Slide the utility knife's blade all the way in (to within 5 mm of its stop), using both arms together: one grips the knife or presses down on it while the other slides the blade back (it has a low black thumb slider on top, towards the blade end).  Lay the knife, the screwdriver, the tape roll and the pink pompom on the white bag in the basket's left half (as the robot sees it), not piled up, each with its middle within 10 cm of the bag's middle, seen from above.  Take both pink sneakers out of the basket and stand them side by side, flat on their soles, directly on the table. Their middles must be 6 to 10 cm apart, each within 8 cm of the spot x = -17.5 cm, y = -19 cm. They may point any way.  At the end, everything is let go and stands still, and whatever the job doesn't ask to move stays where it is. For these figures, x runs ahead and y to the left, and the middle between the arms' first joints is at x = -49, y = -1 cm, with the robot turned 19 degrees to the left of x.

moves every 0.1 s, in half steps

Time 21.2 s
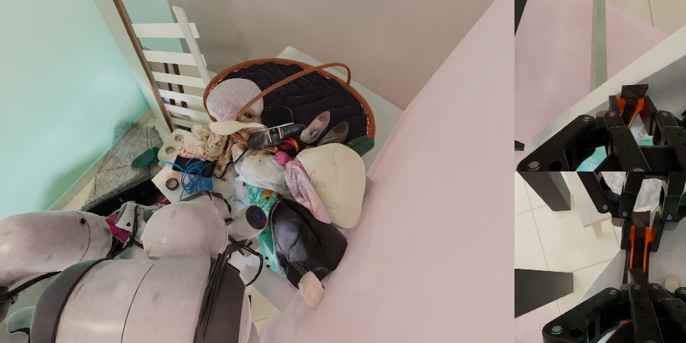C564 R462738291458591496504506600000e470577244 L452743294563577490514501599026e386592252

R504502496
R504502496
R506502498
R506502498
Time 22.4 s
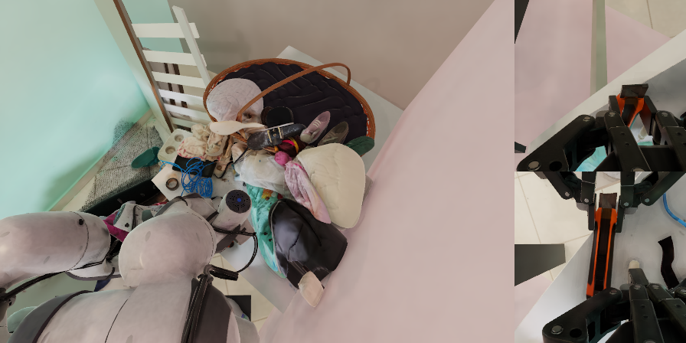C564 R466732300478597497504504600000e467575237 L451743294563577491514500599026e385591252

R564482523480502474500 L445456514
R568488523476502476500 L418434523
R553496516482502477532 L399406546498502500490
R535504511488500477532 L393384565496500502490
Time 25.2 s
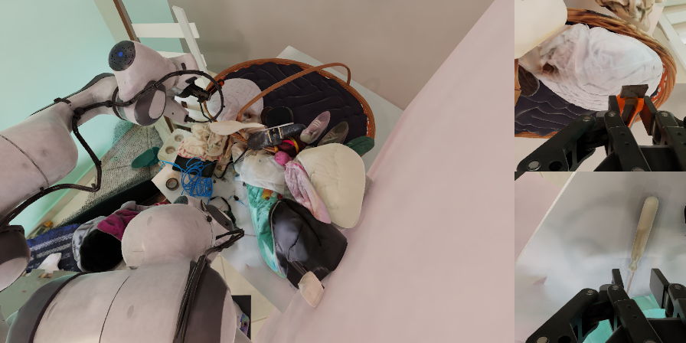C564 R479736298538593498504501600033e466576242 L455660404529583548413503549026e381598269

R493512515 L572590629504468504490
R493512513 L557580614504472502490
R493512511 L544566595504476504490
R494510506 L534558580502480504490
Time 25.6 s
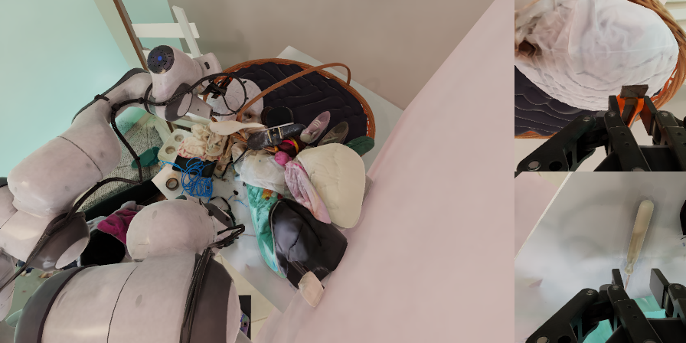C564 R479737299538592498504501600033e467577244 L463669417523582552408501538026e389616280

R496506504 L525546556502486502490
L515538541502490502490
L508534527500492502490
R504496498 L502530520500494502490
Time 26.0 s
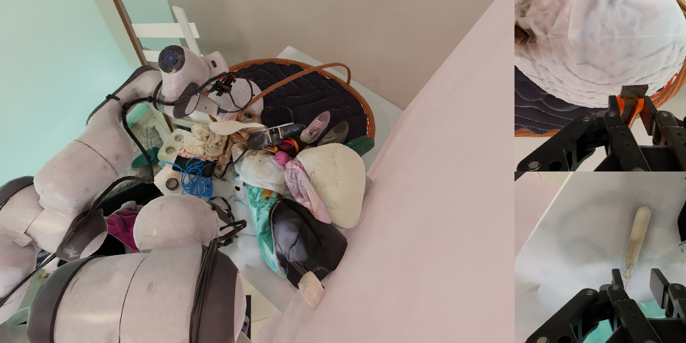C564 R478738300538593497504501600033e469577247 L465670422521582554407501536026e391625285

R504494498 L501530516498494502490
R504494498 L499532514498494502490
R504494498 L503528514
R504494498 L509518511
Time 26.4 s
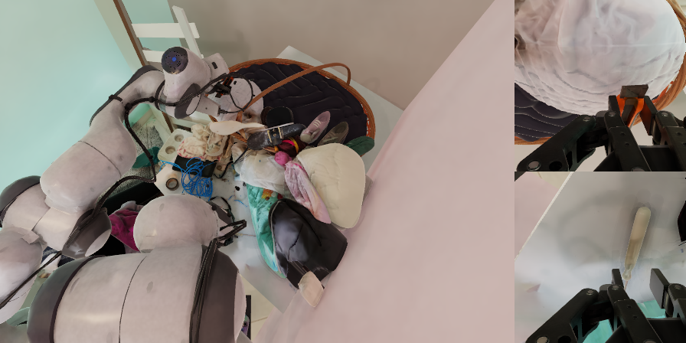C564 R478738300538593497504501600033e469577247 L463675423518583553406500533026e391628286

R504494498 L513502507
R504494498 L514488501
R504494498 L510482497
R504494498 L504484496
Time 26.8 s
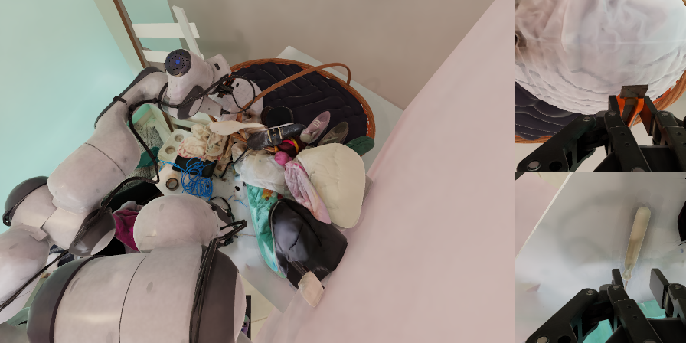C564 R478738300538593497504501600033e469577247 L465675424519582554406500533026e391632288

R504496498 L500492496
R504496498 L498500496
R502498496 L496502496
R502498498 L498502496
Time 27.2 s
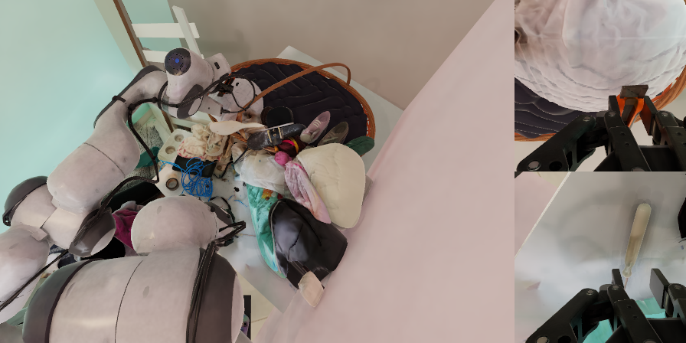C564 R479737300538592498504501600033e468577246 L465674424519582554406500533026e391632288

L498502494
L500502494
L500500494
L498500496
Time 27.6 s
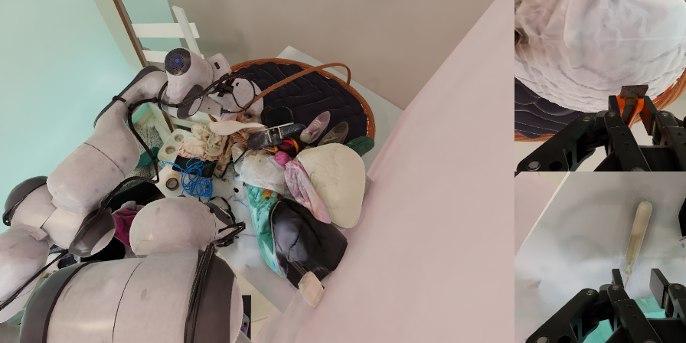C564 R479737300539592498504501600033e468577245 L465674424519582554406500533026e391632288

L498500496
L496500496
L498498496
hold
hold
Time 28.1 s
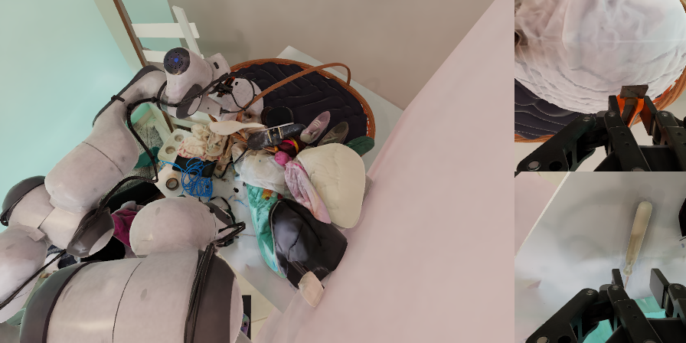C564 R479737300539592498504501600033e468577245 L465674424519582553406500533026e391631287

hold
hold
hold
hold
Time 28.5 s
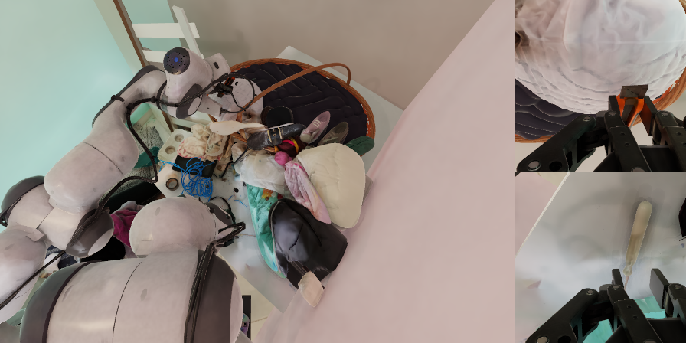C564 R479737300539592498504501600033e468577245 L465674423519583553406501533026e391630287

hold
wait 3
L498506504
L498512502
L498514502
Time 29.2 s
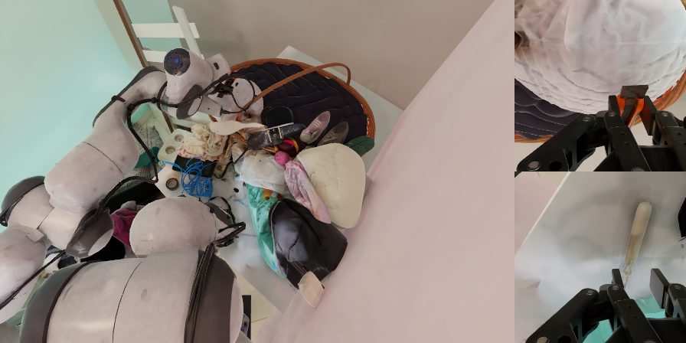C564 R479737300538592498504500600033e468577245 L465675423519582553406500533026e391630287

L500518502
L500518500
L500516502
L500518502
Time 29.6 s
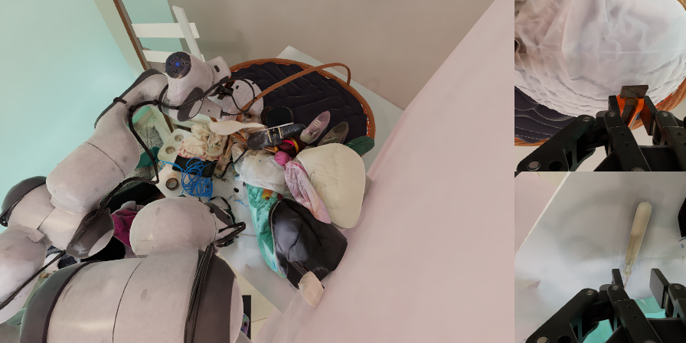C564 R479737300538592498504501600033e468577245 L465677423519582554406500533026e391630287

L500520502
L500518500
L500522500
L500528500
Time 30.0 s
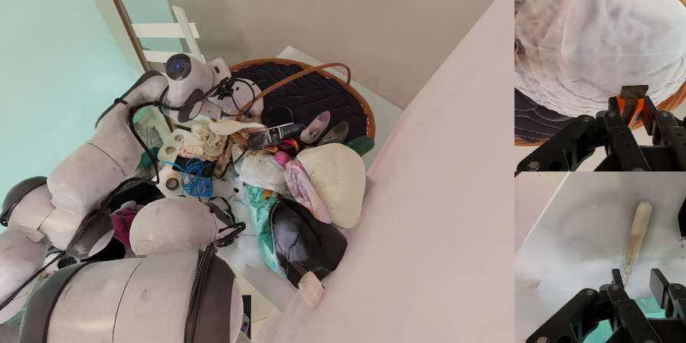C564 R479737300538592498504501600033e468577245 L465678424519582554406500533026e391630287

L500500500
L500500500500500500490
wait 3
R498510498500504500500
R498518496500506500500
R498518496500508500500
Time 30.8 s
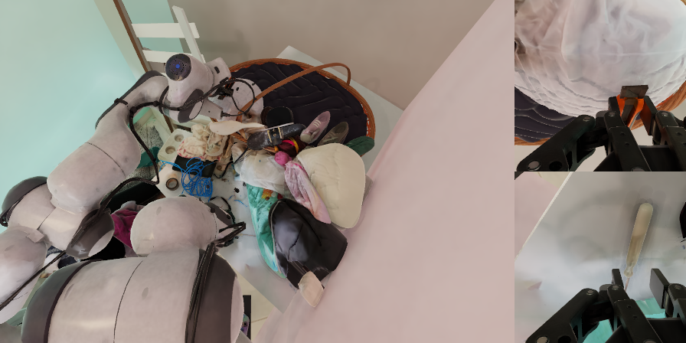C564 R478737299538592497505501600033e468577246 L465677424519582554406500533026e391630287

R500522498502510500500
R502524500502512500500
R502522504502510498500
R502522506502506498500
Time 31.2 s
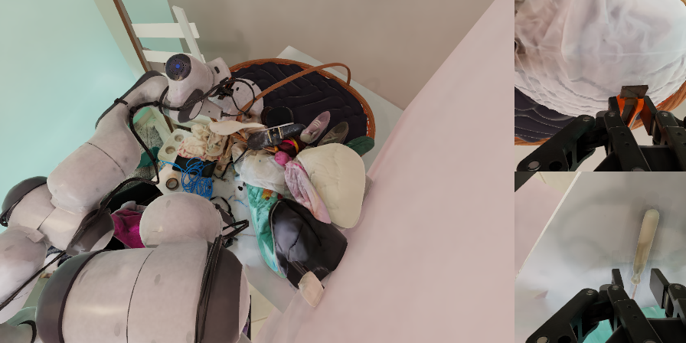C564 R478740298536593495509502600033e470578249 L465677424519582554406500533026e391630287

R505522508
R507520508
R507518508504502496500
R507516508504502496500
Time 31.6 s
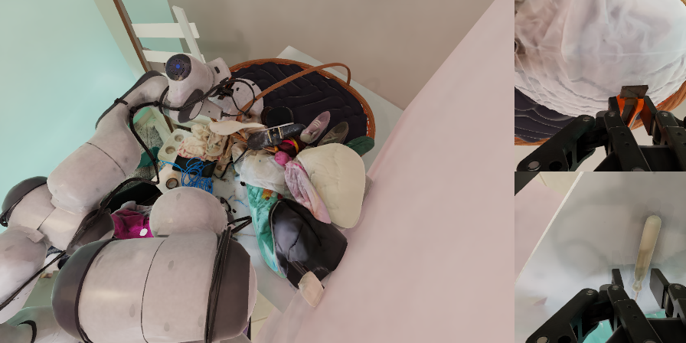C564 R478742298536593495510502600033e472579251 L465677424519582554406500533026e391630287

R507512508504502496500
R507510508504502496500
R509508507504502494500
R509506507504502494500
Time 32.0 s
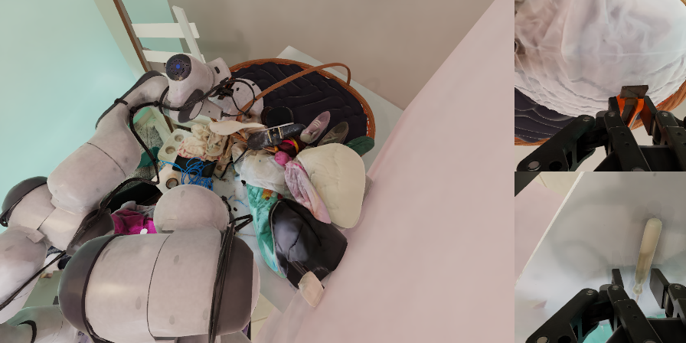C564 R477743298536593495510502599033e473579253 L465677424519582554406500533026e391630287

R509506507504502494500
R509504507504500494500
R507504508
R502504506
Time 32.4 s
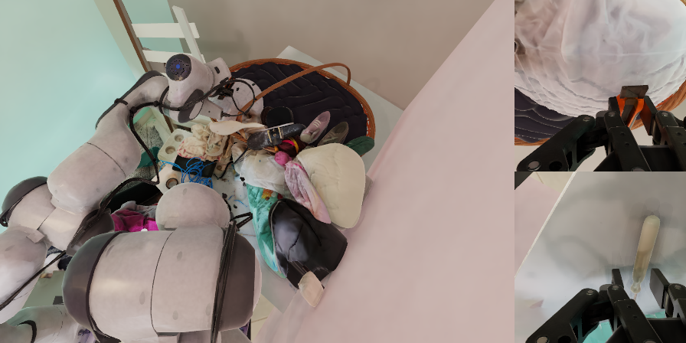C564 R478743299538593496510500599033e473580254 L465678424519582554406500533026e391630287

R500502504
hold
hold
hold
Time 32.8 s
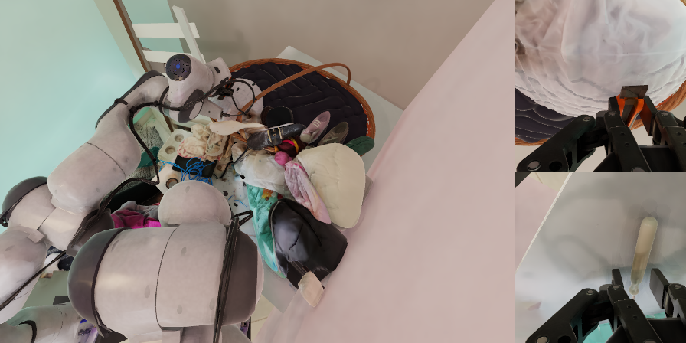C564 R478743299538592496510500599033e474580255 L465678424519582554406500533026e391630287

hold
hold
R500498498500500500468 L500500500500500500519
R500498498500500500468 L500502500500500500519
R500498498500500500469 L500502500500500500519
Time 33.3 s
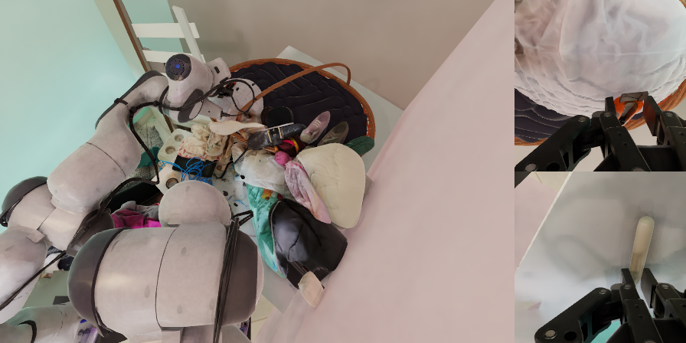C564 R478743299538592496510500599014e474580255 L465677424519582555406500533038e391630287

R500498498500500500486 L502502498500500500512
R500498498500500500487 L508502495
R500498498500500500487 L508500497
R500498498500500500487 L506500498
